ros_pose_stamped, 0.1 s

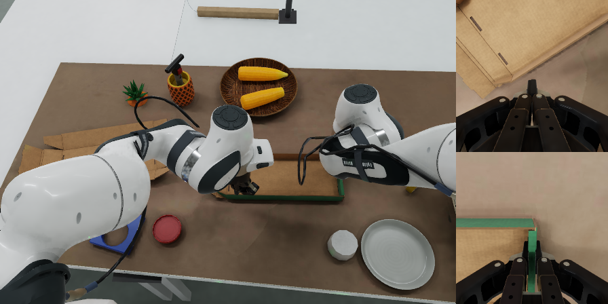R 527 -215 21, 2 -6 -100, 7 -100 6, 10. L 396 81 85, 2 0 -100, -52 -86 -1, 0. Camera -4 16 949, 52 10 -85, 10 -99 -6
right_pose: {position: {x: 0.5267, y: -0.2149, z: 0.0214}, orientation: {x: 0.999, y: 0.035, z: 0.008, w: 0.029}}
right_gripper: {position: 0.0099}
left_pose: {position: {x: 0.3961, y: 0.0806, z: 0.0848}, orientation: {x: -0.963, y: 0.269, z: -0.007, w: 0.002}}
left_gripper: {position: 0.0003}

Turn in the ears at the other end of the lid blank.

right_pose: {position: {x: 0.5290, y: -0.2169, z: 0.0086}, orientation: {x: 0.999, y: 0.030, z: 0.002, w: 0.038}}
right_gripper: {position: 0.0000}
left_pose: {position: {x: 0.3862, y: 0.1018, z: 0.0840}, orientation: {x: -0.989, y: 0.149, z: -0.008, w: -0.001}}
left_gripper: {position: 0.0000}
